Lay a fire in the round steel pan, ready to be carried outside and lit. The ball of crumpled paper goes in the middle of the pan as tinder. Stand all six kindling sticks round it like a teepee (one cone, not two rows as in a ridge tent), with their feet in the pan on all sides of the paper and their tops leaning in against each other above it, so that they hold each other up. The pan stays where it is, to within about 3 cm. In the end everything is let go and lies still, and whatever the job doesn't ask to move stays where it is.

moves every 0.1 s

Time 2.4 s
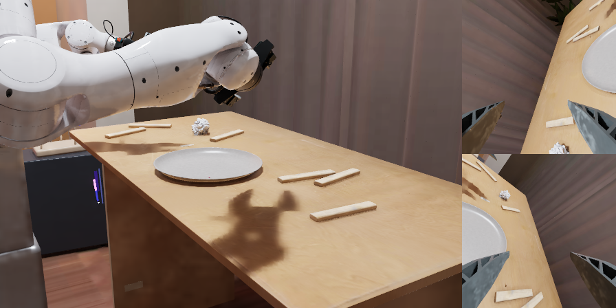C516 R513536514523531592566425509081e439524403 L465539596595530496472582450082e328525576

R500487491488491486500 L495487503517509509500
R501487490488491486500 L495487502517509509500
R500488490488491487500 L495486502517509509500
R500487490487491487500 L495487502516509509500
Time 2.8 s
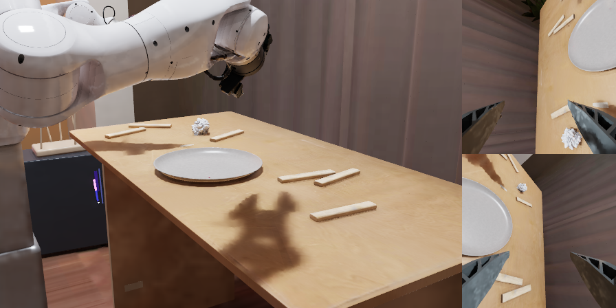C516 R513533511518542589551419528081e444517400 L463536596590543493457586471082e328517584

R500488490487491487500 L495487503516509509500
R500488490487491487500 L494488503516509509500
R500490490486492487500 L494487504516509509500
R500489489486492487500 L493488504516510510500
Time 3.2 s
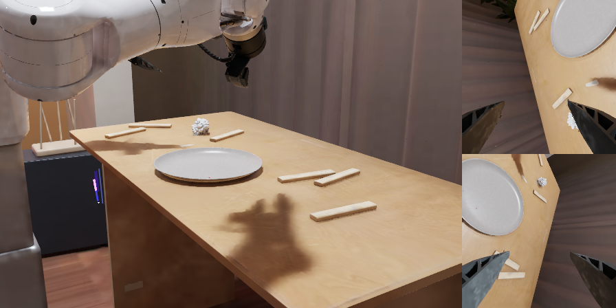C516 R513529506516557580530419551081e450508397 L460531597581558492442581500082e330505593

R499489489486491488500 L493488503515510510500
R500490488486491488500 L493489503515510510500
R500490489486491488500 L493489503515510510500
R500491488486491489500 L492489504514510510500
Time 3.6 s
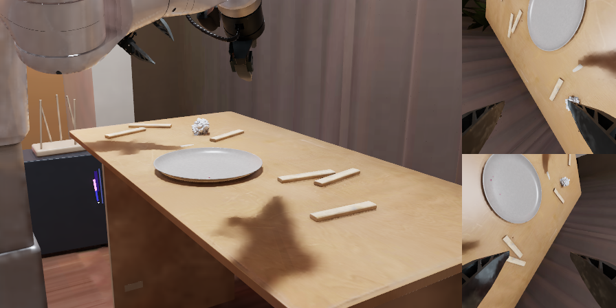C516 R512526501516569571512427568081e454501396 L457528598572569494433571522082e332493599

R500490488486491489500 L492489505514511510500
R500490488486491489500 L492489506514511510500
R500490489486491489500 L493487506514511509500
R500490489486491489500 L495486504513511508500
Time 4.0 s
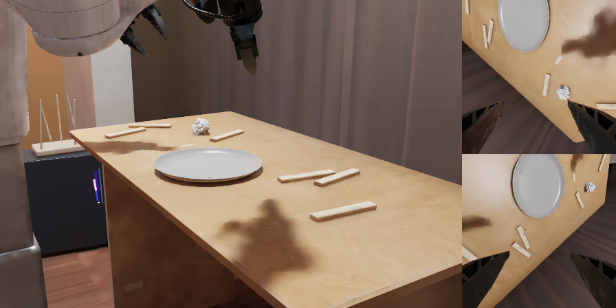C516 R512524496519580557493443582081e457496397 L453525600559581498429553546082e337489603

R500490489486491490500 L495488504513511508500
R500490489486491490500e509484503 L495488504513512508500
R499490490486490490500e509482502 L494489504512512508500
R500491486485490490500 L494490503511512508500e511489505
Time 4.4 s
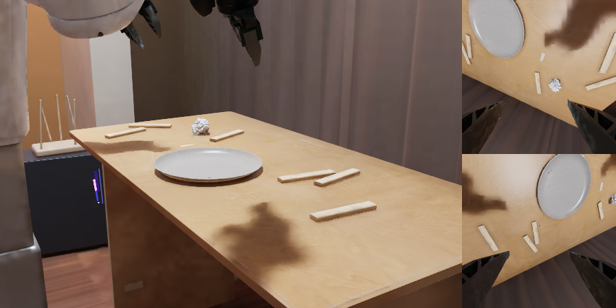C516 R511521490524588540473467590081e461491399 L449521601546589506434530568082e345492604

R500492489487492492500 L494492503510510507500e507485505
R500494495492494495500 L494493505508507505500
R499495497494494496500e503488500 L496495503506506504500
R499497494493495496500e502482497 L495496502506506504500
